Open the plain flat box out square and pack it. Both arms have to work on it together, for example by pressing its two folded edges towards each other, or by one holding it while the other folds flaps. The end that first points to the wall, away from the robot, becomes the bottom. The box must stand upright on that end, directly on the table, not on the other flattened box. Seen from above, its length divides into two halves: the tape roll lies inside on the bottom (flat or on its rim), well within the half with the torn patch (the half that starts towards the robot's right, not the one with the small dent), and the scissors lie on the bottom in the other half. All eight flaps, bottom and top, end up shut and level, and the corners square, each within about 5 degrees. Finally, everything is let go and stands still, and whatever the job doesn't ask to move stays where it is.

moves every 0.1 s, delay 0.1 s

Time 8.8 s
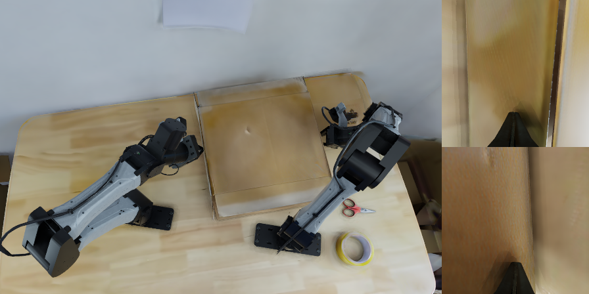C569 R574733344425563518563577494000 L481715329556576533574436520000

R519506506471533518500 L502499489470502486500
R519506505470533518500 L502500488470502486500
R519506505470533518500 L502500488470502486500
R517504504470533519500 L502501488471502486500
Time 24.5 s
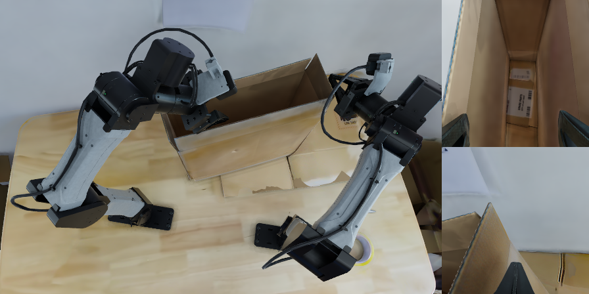C569 R561648349449528582584538539000 L495646331565570529532510406082

L497506500500499502516
L498504500500499502505
L499502501
hold
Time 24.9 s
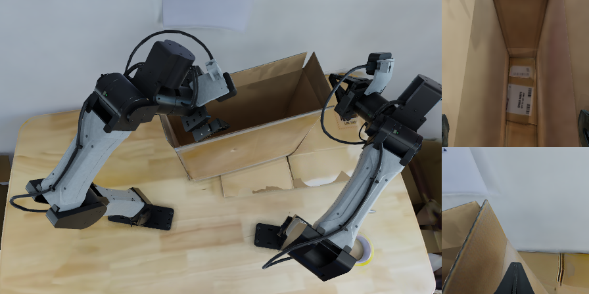C569 R561648349449528582584538539000 L494647331564571529532510406097

hold
hold
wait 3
L500503500
L500507499
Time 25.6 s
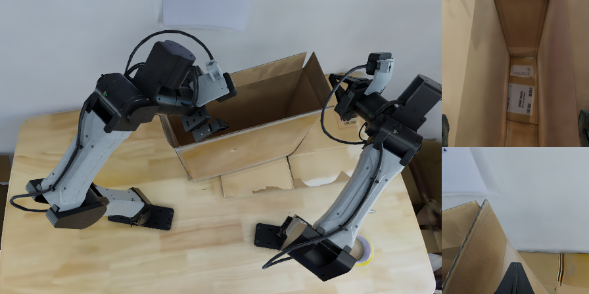C569 R561648349449528582584538539000 L494648331564571529532510406097

L500510499
L501508500
L501503500
hold
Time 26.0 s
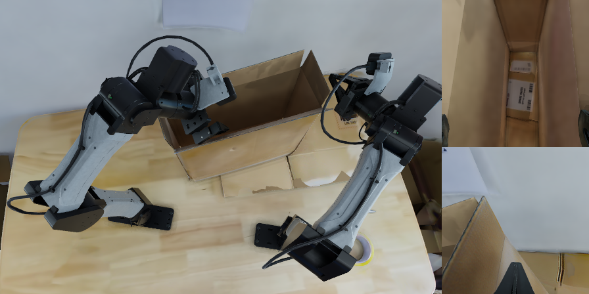C569 R561648349449528582584538539000 L494652331562573529532510406097

L502496500
L502496500501500497500
L502496500501500497500
L501496499
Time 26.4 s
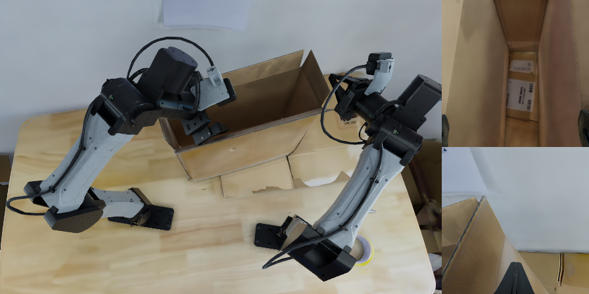C569 R561648349449528582584538539000 L494652331562572530532511406097

L501496499
L501497499
L501497499
L500498499
L500498499
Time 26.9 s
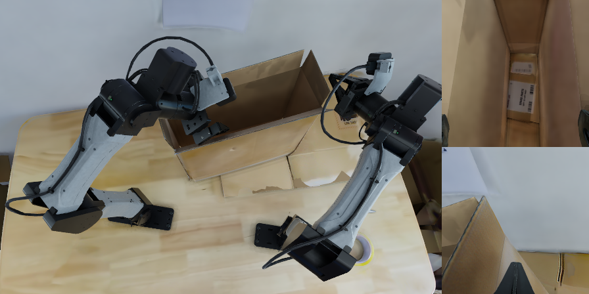C569 R561648349449528582584538539000 L494652331563572530532511406097

hold
hold
hold
hold
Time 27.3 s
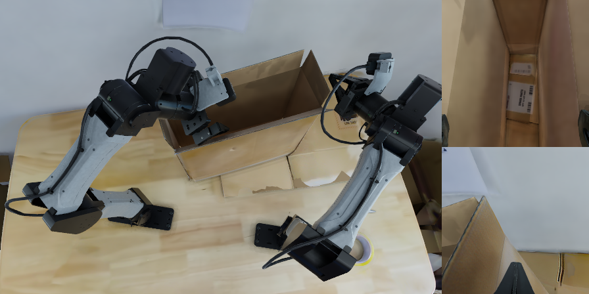C569 R561648349449528582584538539000 L494652331563571530532510406097

R500500500495502498500 L496484498502499498460
R500500500491505496500 L491468495505497495460
R503499502489508492500 L483458493507496493460
R507502504488509489500 L477459493507495492460
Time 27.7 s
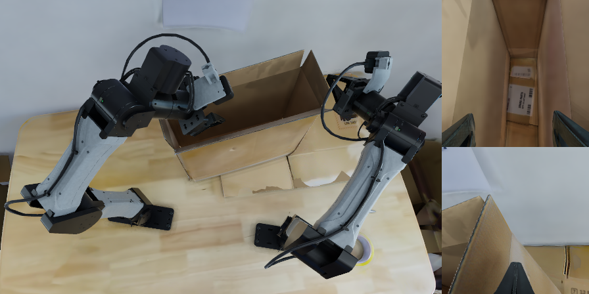C569 R559647348450535579584543534000 L492644329567567532534512407048

R509504504487510487500 L470470494508493494460
R511506505486511487500 L466479495510492494472
R511506504487511487500 L453490495513487497488
R512506504488511487500 L441500498517482501500
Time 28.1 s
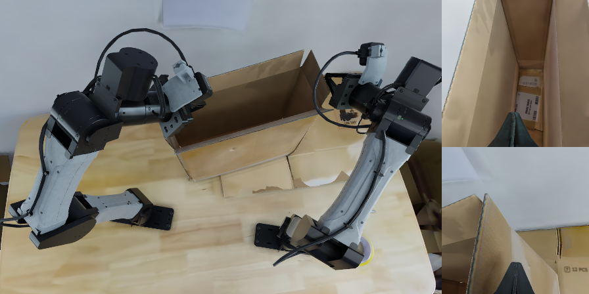C569 R558646348458550576589539523000 L482636325570557543541517410000

R512506503491509491500 L432506502517476502500
R512506503495507494500 L429509505516472501500
R510506502497505496500 L446513504511475501500
R506505501498503497500 L468517500507481502500
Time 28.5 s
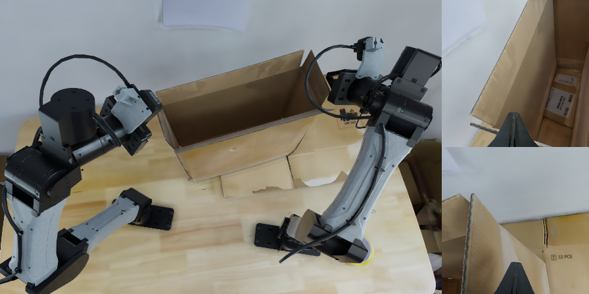C569 R560646348466557575592535516000 L459636322555543572567530432000

R500506499498502498500 L486535501502487503500
R495507497499502498500 L485550506500484502500
R495507497 L480538513500480502500
R498506497 L479517517501480501500
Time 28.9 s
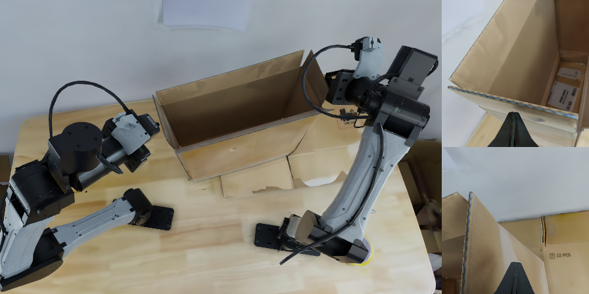C569 R558647348467558574593534515000 L459649318555543571565531431000

R501506498 L483503516502484501500
R501507499 L489502511502489502500
R501506499 L492502507501493502500
R501506499 L493503506501494502500
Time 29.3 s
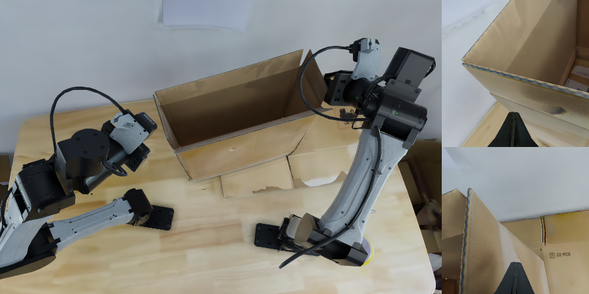C569 R558647348468559574593533514000 L457649320548542577572531438000

R500504499 L495504505500496502500
R500502499 L497503503500497502500
hold
hold
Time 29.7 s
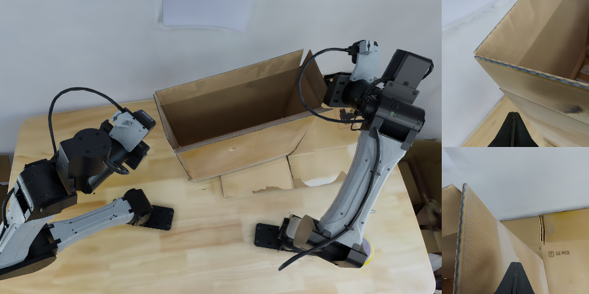C569 R558648348469559574593533513000 L455649321544542579574532441000

hold
hold
L502500499
hold
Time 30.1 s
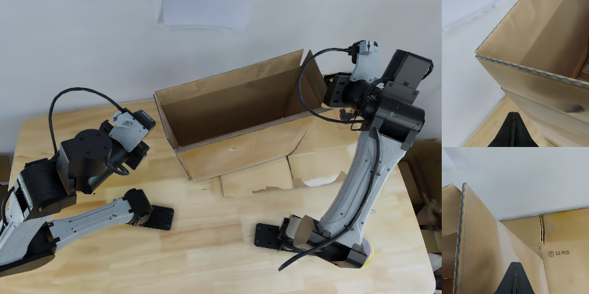C569 R558648348469559574593533513000 L455650321544542579574533441000

hold
hold
hold
hold
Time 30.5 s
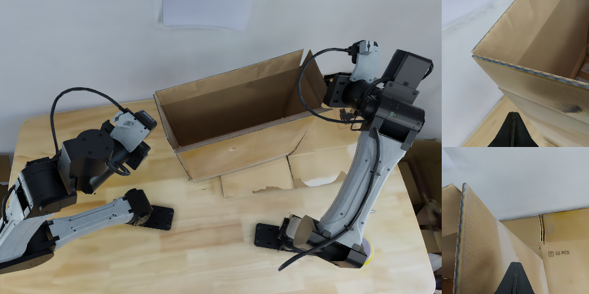C569 R558648348469559574593533513000 L455650321544543579574533441000

hold
L500498500
R489500501497500497500 L507497503501506499500
R479500501493499494500 L514497506501511499500
R475499500491500491500 L526500504500520501500
